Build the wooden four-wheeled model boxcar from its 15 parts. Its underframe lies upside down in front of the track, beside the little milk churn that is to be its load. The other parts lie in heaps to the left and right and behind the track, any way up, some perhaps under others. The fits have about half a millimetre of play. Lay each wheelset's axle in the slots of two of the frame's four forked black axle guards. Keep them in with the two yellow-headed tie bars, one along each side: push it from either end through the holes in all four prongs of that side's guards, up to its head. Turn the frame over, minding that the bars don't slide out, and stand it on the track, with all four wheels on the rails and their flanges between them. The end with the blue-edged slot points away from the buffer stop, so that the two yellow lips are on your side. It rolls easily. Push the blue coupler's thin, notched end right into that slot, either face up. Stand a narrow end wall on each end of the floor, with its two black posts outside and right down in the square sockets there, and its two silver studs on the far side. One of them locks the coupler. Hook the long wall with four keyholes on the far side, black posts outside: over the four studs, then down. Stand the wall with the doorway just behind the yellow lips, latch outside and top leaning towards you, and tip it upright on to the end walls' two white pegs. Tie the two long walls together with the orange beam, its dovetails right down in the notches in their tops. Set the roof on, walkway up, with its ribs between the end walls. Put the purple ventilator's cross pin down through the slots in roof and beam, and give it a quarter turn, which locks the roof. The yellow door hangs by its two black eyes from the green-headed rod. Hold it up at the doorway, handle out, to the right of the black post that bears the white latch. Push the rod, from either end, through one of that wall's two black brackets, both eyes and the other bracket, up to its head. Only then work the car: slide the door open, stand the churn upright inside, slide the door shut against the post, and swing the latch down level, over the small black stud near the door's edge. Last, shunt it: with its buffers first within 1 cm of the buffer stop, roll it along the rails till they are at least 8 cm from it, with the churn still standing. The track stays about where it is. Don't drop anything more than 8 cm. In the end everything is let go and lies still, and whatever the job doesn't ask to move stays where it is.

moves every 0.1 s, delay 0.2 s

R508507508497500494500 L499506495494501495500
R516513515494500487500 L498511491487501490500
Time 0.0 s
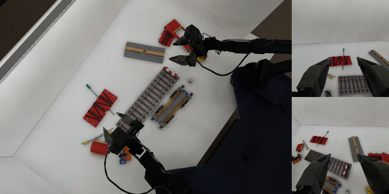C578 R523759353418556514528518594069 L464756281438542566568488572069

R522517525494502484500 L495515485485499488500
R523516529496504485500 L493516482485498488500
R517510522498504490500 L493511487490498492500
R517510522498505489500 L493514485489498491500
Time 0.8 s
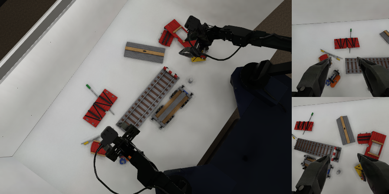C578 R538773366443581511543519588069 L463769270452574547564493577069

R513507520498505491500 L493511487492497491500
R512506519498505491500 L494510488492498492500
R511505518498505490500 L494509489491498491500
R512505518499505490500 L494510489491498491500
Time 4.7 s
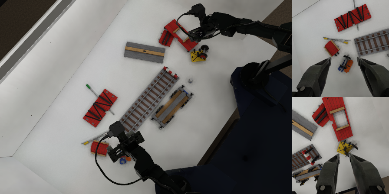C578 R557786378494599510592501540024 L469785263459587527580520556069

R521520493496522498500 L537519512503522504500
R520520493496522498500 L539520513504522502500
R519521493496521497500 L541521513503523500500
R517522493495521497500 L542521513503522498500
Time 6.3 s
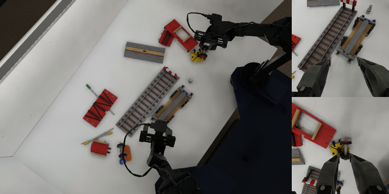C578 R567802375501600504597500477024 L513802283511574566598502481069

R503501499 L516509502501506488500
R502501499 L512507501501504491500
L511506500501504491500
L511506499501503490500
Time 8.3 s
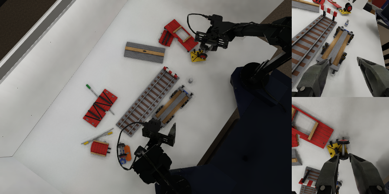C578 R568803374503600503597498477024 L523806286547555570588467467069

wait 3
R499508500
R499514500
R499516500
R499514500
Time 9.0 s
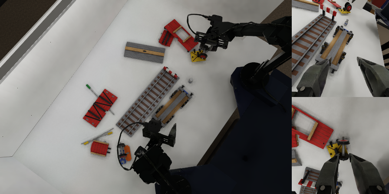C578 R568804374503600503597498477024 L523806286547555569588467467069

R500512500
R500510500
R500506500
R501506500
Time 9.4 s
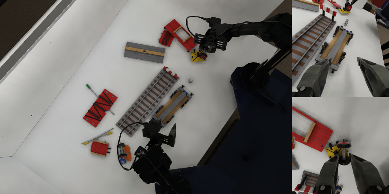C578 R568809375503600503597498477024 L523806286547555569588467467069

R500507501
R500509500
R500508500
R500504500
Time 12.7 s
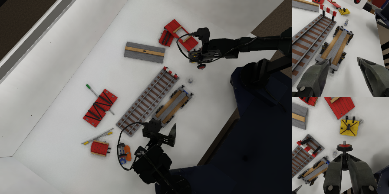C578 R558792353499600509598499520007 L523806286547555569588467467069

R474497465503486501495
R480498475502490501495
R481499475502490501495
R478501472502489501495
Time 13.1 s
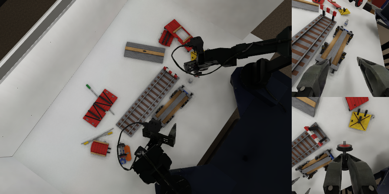C578 R553792343497599512595499533007 L523806286547555569588467467069

R474502463502486502495
R480501473501490502495
R480502474501489502495
R478505471502488501495
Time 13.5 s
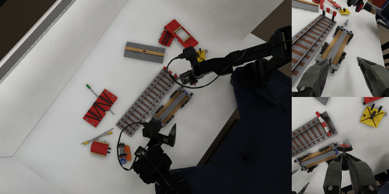C578 R548793333496599513589498545007 L523806286547555570588467467069

R476506466502486502495
R478508468502484502495
R480509474502484502495
R483509479502486502495
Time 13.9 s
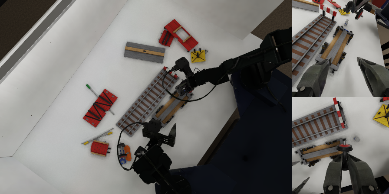C578 R543795324494599514582497557007 L523806286547555570588467467069

R487506485501490502495
R489507490501493502495
R491508494501494502495
R493508495501495502495
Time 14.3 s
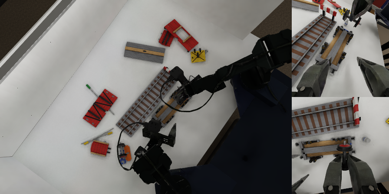C578 R539799318491598515573496568007 L523806286547555570588467467069

R493507495500495501495
R495508496500495501495
R496508496500496501495
R497508497500496501495
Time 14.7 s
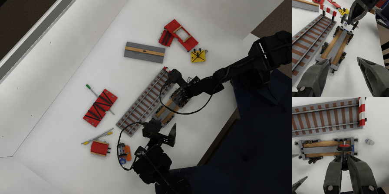C578 R538802317489598515570496571007 L523806286547555570588467467069

R498507497501497500495
R499504498
R499502498
R498500498
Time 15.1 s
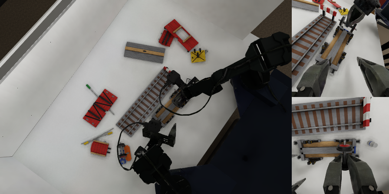C578 R538804317489598515567496574007 L523806286547555570588467467069

R499500497
R499500497
R498500498
R498500499
R498499499
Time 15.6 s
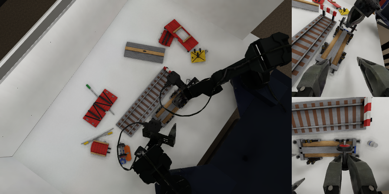C578 R538804317489598515567496574007 L523806286547555570588467467069

R498499499
R498499499
R498499499
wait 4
R500502500499500501495
R500504499
R501506499
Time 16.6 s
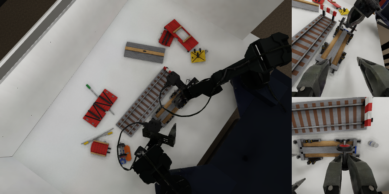C578 R537804316488598515567497574007 L523806286547555570588467467069

R504508500499500500495
R505506501
R506505502
R506503502
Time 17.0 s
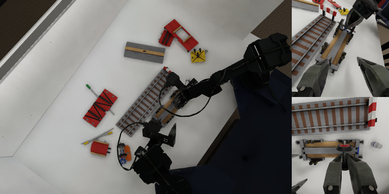C578 R536806315486598513567500574007 L523806286547555570588467467069

R506503502
R506503503
R506503503
R504502502
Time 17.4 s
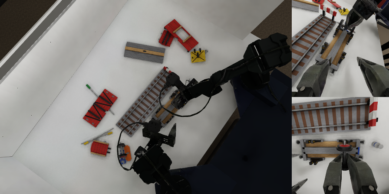C578 R536806315486598513567500574007 L523806286547555570588467467069

R503502502
R501501501
hold
hold
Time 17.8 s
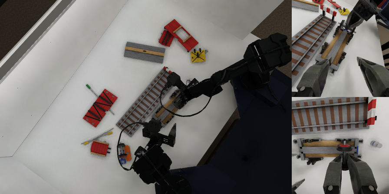C578 R538807316487598514567499574007 L523806286547555570588467467069

hold
R500500501
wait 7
R500501500
R500502500
R500503501
R500503501
R500505501
R500507500
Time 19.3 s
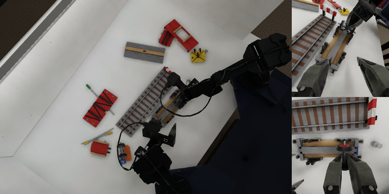C578 R537807316487598513567499575007 L523806286547555570588467467069

R501509500
R501509500
R501509500
R500509500
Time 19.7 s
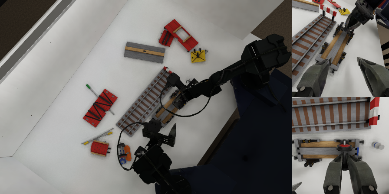C578 R538810316487598513566499575007 L523806286547555570588467467069

R501509500
R500508500
R501509500
R501509500
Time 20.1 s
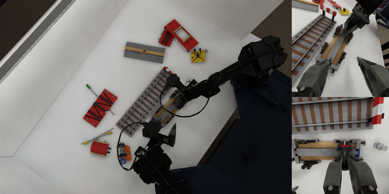C578 R538813316486598513566499575007 L523806286547555570588467467069

R500506500
R501503500
hold
hold
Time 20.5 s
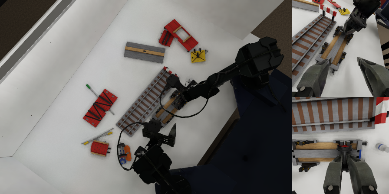C578 R538815316487598513566499575007 L523806286547555570588467467069

hold
R500500500500502500514
R500500500500501500510
R500500500500500500506
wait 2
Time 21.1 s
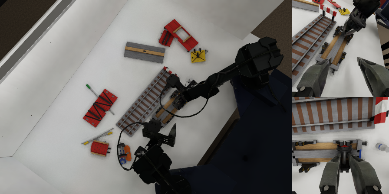C578 R538815316487598514567499574016 L523806286547555570588467467069

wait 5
R502486498 L499500500499502508460
R504472496 L497500500498502516460
R503467495498498504500 L496499498496503521468
R502470494495494508500 L494498496496502522487
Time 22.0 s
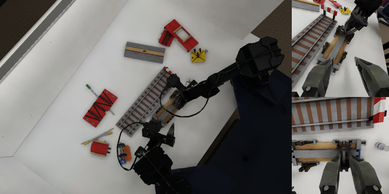C578 R538813316487598514567498574016 L522806286544558569590472467047

R504480494494490512500 L489497494496500522495
R504486495493489515500 L485497492495499522500
R505490495492488517540 L480496490494497521500
R507491495493487517540 L477495489494495521500
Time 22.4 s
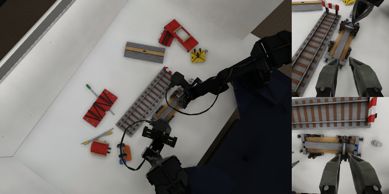C578 R540804314476597506559510580016 L518805284525572565594498466024

R509492495493487517540 L472494487493493520500
R510493494494487517521 L470493485491491519500
R509494495494488517509 L466492484490489517500
R510495495495488518500 L465492483489488515500
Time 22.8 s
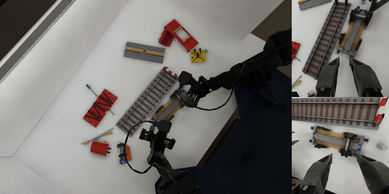C578 R543802313459591493544526586064 L509803280504580560594518471024

R508496495496487518500 L463493482488486512500
R506496496497489518500 L462492483487485510500
R503497498498493512500 L473494491492489506500
R502499500499497506500 L472493491492488504500
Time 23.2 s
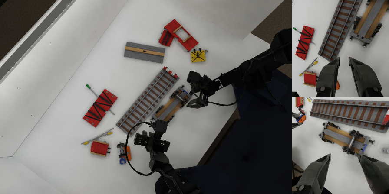C578 R547801311444580480524539589069 L497801273481586547593531480024

L468493489489485503500
R501502500 L463493487487482501500
R500502500 L464494486486482499500
L467497486486482496500
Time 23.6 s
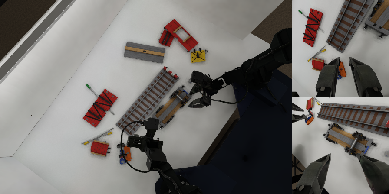C578 R547800310438575477517542589069 L487800267470590531593534489024

L469497488486483494500
L473499489486483491500
L476500490487484490500
L480502492488485488500
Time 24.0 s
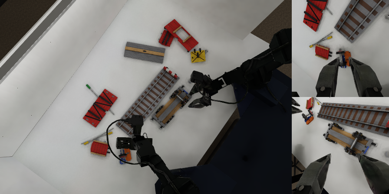C578 R547800310438575477517542589069 L475799260473596505596527503024

L483503494489486487500
L487505495489487485500
L490506496490488483500
L494506498494492488500
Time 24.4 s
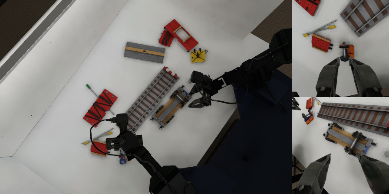C578 R547800310438575477517542589069 L470801256489598486598513516024

L496506501497495493500
L497506503499498496500
L496505502499498497500
L496505501499498498500
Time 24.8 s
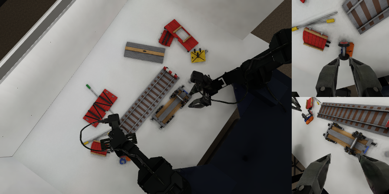C578 R547800310438575477517542589069 L470804255502598480597502522024

L496505502499498498500
L497503502
L497500503
L495498504
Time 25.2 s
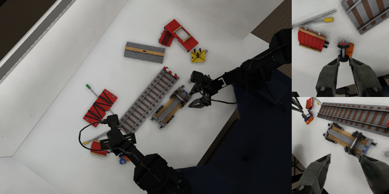C578 R547800310438575477517542589069 L470806254507597478597499524024

L496498504
L496497504
L497498503
L498499502
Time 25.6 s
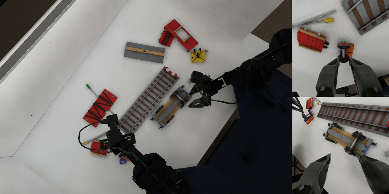C578 R547800310438575477517542589069 L470807254507597478597499524024

hold
hold
hold
hold
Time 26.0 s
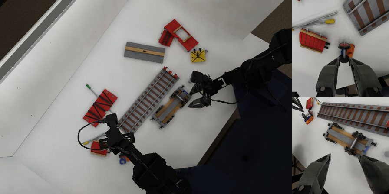C578 R547800310438575477517542589069 L469806255507597478597499524024

L501507498
L503514497
L504517495
L504516494
L504514494
L504512494
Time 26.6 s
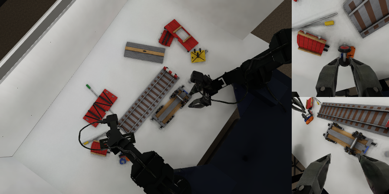C578 R547800310438575477517542589069 L469811255506598479597499524024

L503508495
L504507495
L504508495
L504510494
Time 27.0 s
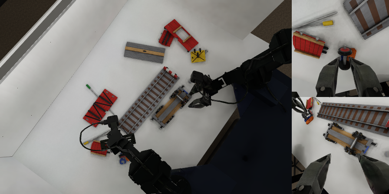C578 R547800310438575477517542589069 L469813255506598479597499524024

L503509494
L503506495
L504503496
L504502496
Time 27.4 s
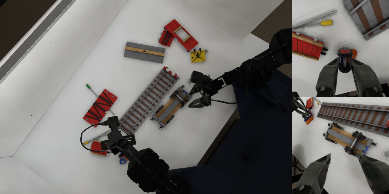C578 R547800310438575477517542589069 L469816254506598479597499524024

L504502497
L503501498
L501501498
L501500499
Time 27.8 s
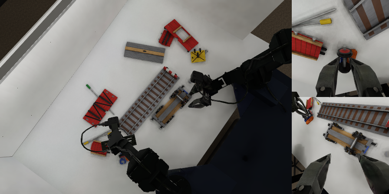C578 R547800310438575477517542589069 L470816253507597479597499524024

hold
L501500500500500500477
L501500500500500500477
L500500500500500500490
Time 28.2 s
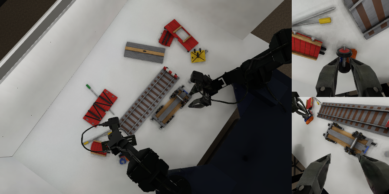C578 R547800310438575477517542589069 L470816253507597478597499524011

L499499500500500500494
L500500500500500500494
L500500501500500500494
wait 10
L499485500
L500470500
L499458502503498500494
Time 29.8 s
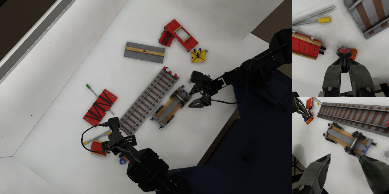C578 R547800310438575477517542589069 L471816253507597478597498525008

L500456504504496499494
L513460514507490497494
L526465524510486496494
L532474531510487496494
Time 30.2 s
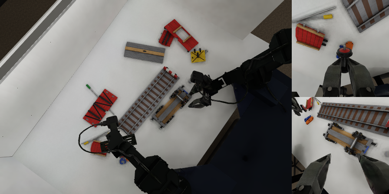C578 R547800310438575477517542589069 L472802254511598481595495530008

L534482531508490496494
L535488529507492496494
L524493518504495498494
L524495518504495498494
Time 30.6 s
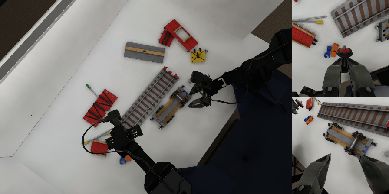C578 R547800310438575477517542589069 L481796263516598492590489543008

L527495521504494497494
L533495526505494497494
L524496518504497498494
L524498518504496499494
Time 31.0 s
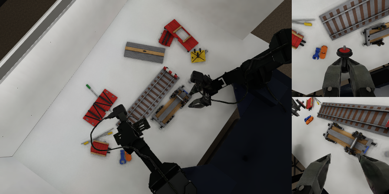C578 R547800310438575477517542589069 L491794272520598499585483550008

L527499521505494498494
L532498527506494498494
L524499518504496498494
L523500518504496498494
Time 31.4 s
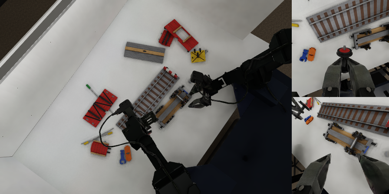C578 R547800310438575477517542589069 L500793279522597505581479555008

L526502521505494498494
L533504526506493497494
L524504517504496498494
L522508515504494497494
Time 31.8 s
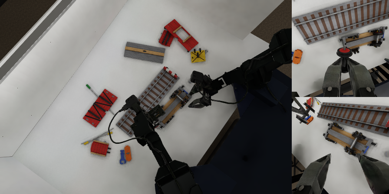C578 R547800310438575477517542589069 L507793286523597512576475559008

L521511515504492496494
L523512516505492496494
L521510514504494497494
L513507509503496499494
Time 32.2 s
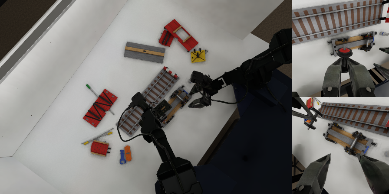C578 R547800310438575477517542589069 L515795293525595519570468564008

L507510504502497499494
L504512501502497499494
L504513500
L503512499501499499494
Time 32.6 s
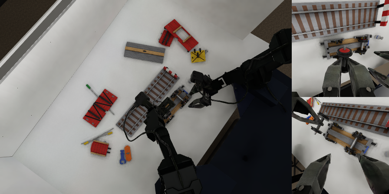C578 R547800310438575477517542589069 L519798296526593525565464567008

L503511499501499499494
L503510499
L503510499501499500494
L503509500501499500494
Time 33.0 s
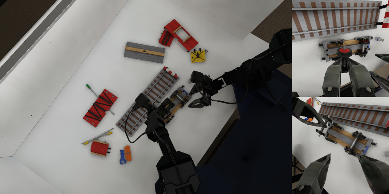C578 R547800310438575477517542589069 L519802297526593527562462568008

L503506499
L502503498
L502502498
L502502497
